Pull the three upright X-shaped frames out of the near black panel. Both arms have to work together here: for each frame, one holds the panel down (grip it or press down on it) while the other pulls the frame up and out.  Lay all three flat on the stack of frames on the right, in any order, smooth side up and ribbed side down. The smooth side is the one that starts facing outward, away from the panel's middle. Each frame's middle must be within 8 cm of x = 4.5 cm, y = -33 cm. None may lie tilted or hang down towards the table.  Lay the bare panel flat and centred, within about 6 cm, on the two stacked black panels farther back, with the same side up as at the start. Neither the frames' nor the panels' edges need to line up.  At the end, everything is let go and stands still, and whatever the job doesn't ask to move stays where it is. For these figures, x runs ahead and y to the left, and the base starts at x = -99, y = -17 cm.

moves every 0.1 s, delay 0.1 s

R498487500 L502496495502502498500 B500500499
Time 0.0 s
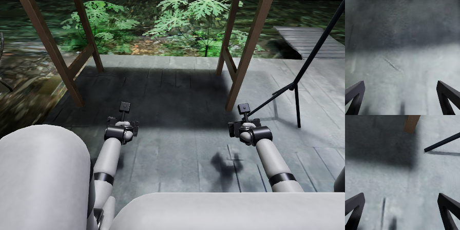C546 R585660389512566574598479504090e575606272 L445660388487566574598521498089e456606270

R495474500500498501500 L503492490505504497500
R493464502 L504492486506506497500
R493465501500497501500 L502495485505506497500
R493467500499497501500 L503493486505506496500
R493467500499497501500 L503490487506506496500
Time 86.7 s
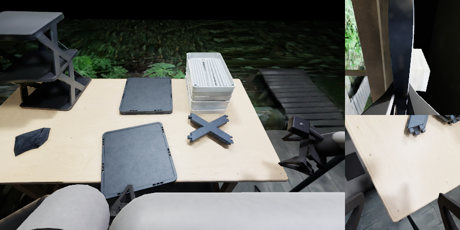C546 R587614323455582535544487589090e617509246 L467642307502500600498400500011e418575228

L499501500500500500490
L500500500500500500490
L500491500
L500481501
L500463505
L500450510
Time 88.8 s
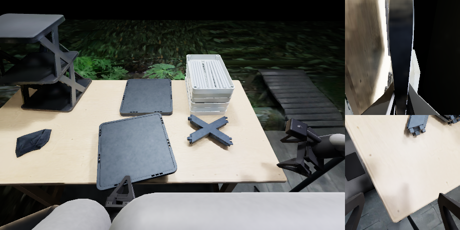C546 R588616322455582535544487589090e619510247 L468630308501500600499400500011e415568229

Le499497506
L498497503
L497498503
L501503496
L502502496
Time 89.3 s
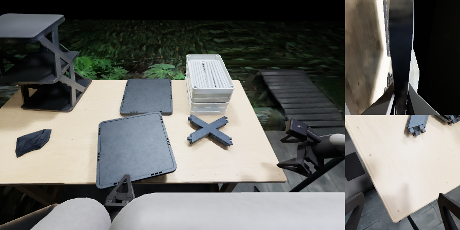C546 R588616322455582535544487589090e619510247 L468629308502500600499400500011e415568229

hold
L500498502e499498505
Le500498505
L499498502
L498497502
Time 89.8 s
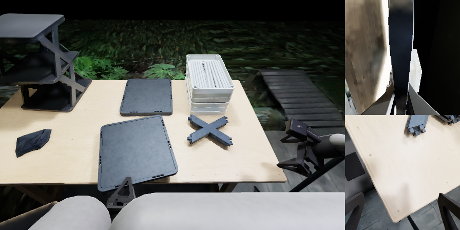C546 R588616322455582535544487589090e619510247 L468630308502502600498400502011e415568230

L500501498
L502501497
Le499497505
L500498502
L500498501
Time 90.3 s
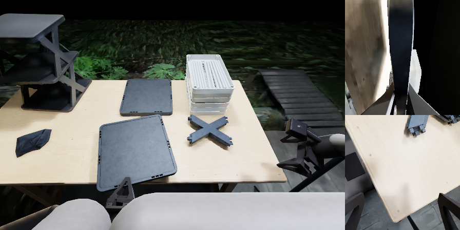C546 R588616322455582535544487589090e619510247 L468630307502502600499400502011e415568229

Le499498505
Le499498505
Le500498505
L497497514500503500490
L495494529500505500490
R500497499 L491489538501505501490
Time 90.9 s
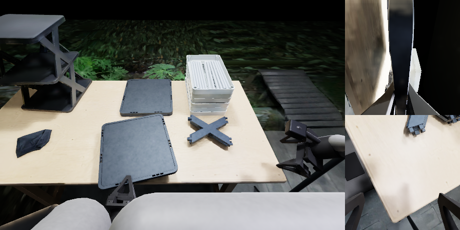C546 R588617322455582535544487589090e619511247 L468631311504502600498400502011e415568229

R500497500 L496491523501503500490e501497500
L495495521500503500490
L494495528500504500490
L492494535500504500490e502509497
L494496522e502508496
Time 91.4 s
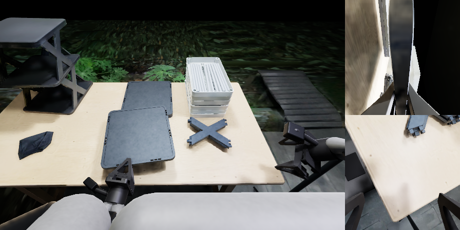C546 R585620321455582536545487588090e616513247 L463631327514501599499400501011e411571232

L496500520499502500490
L496502528499503500490
L493497540501503501490e508518505
L496493528e508517499
L497496525
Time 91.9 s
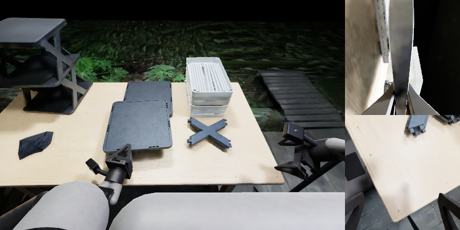C546 R585621321455582536546487588090e616513247 L461631341519502598500400502011e414577233

L497502530499501500490
L495500539e515525510
L496494528e515523501
L498495526501501498490
L498503529
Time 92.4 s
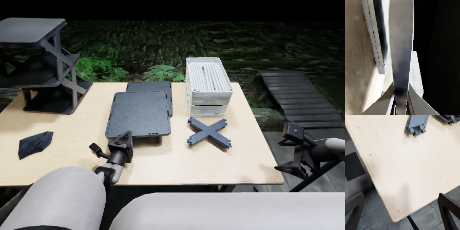C546 R585621321455582536545487588090e616513247 L460630354521501598500400501011e421586236

L494500539500501500490e516521520
L497494528e517520509
L501495526
L502503530499501499490
L500501535
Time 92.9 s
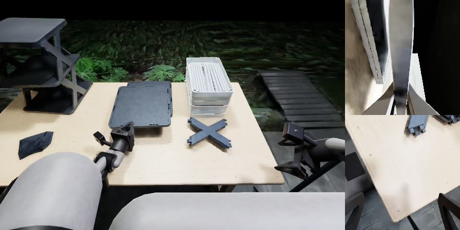C546 R585621321455582536545487588090e616513247 L459632368524503597500400503011e427592244

L504497536500500500490e519515526
L508499538499500500490e524516528
L508501528
L507502526
L509506528499501499490
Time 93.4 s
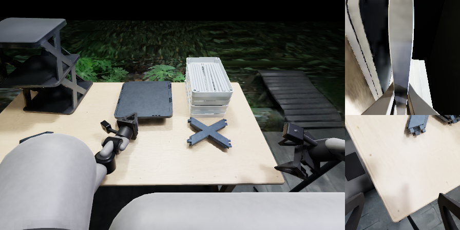C546 R585621321455582536545487588090e616513247 L461634383524505597501400505011e435597256

L506508521
L505506510e511507510
L504503503501500499533e507507501
L502502500500500499533
L501501499500500499527
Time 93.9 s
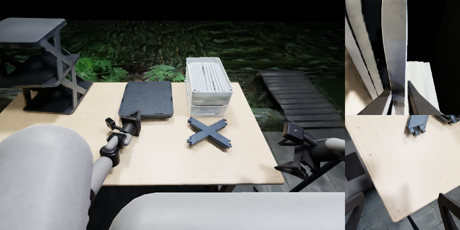C546 R585621321455582536545487588090e616513247 L463638389525506597501400506026e440598264

L501501500500500499507
hold
hold
hold
L500504498495500501500
L500508497490500502500
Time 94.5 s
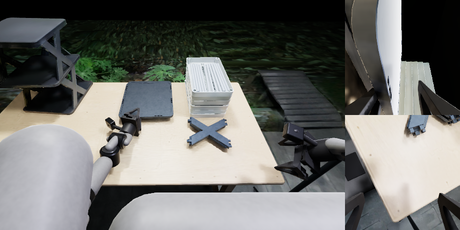C546 R585621321455582536545487588090e616513247 L463638390524506597501400506042e440597264

L500510498487500503500
L497510500488499504500
L497510501488499504500e500501504
L499511500488499503500e501501505
L500506500493499502500
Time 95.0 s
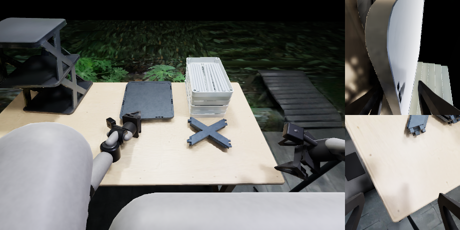C546 R585621321455582536545487588090e616513247 L463644389524527593506404526042e439596265

hold
L497502490
L494502480
L492504474
L488508473497499501500
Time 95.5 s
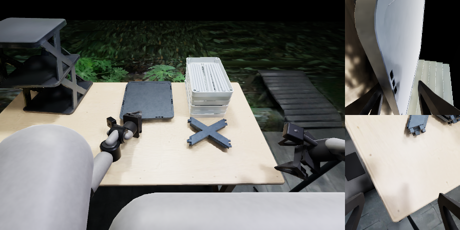C546 R585621321455582536545487588090e616513247 L464642386525528593506404528042e438597262

L490500474
L490493474
L491481477498500503500
L493475479497500505500e484495478
L494468484497501507521e483492483
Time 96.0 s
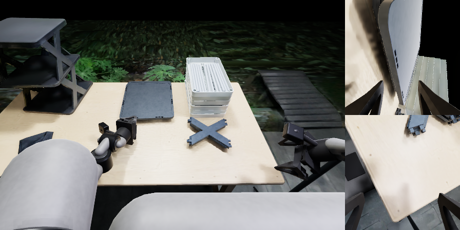C546 R585621321455582536545487588090e616513247 L460636375524530592508405529042e432596251

L495465487497501507521
L496481491498501505513
L498498494
L498508496
L498506497
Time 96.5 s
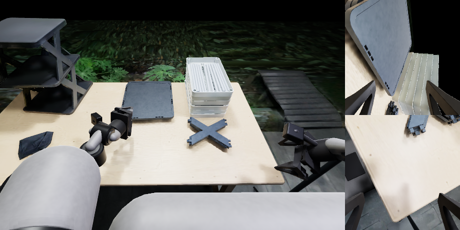C546 R585621321455582536545487588090e616513247 L459624372524532592516406529062e427593247

L498505498
L498504498
L498503498
L498502499
L498501499
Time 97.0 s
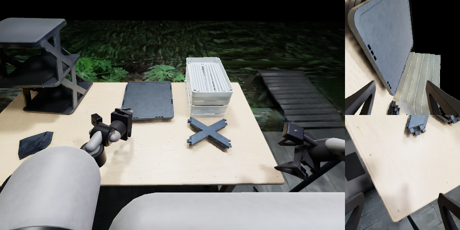C546 R585621321455582536545487588090e616513247 L459625372524533591516406530062e427593246

hold
hold
hold
hold
hold
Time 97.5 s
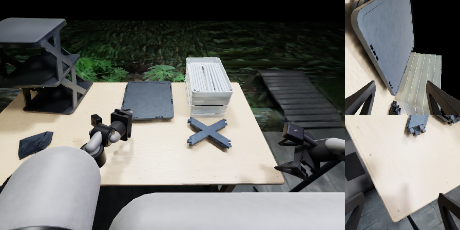C546 R585621321455582536545487588090e616513247 L459625371524534591516406530062e427593246

hold
hold
hold
hold
hold
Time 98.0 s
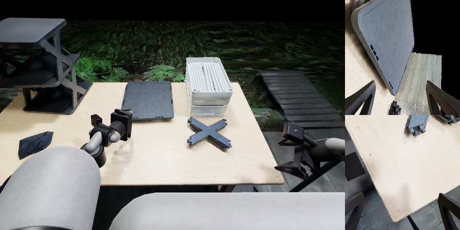C546 R585621321455582536545487588090e616513247 L459625371524534591516406530062e427593246

hold
hold
hold
hold
hold
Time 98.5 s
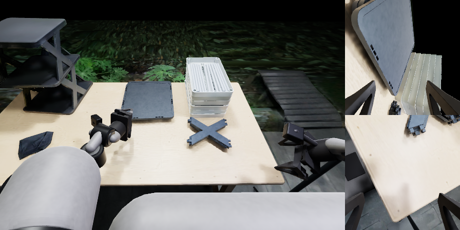C546 R585621321455582536545487588090e616513247 L459625371524534591516406530062e427593246

done
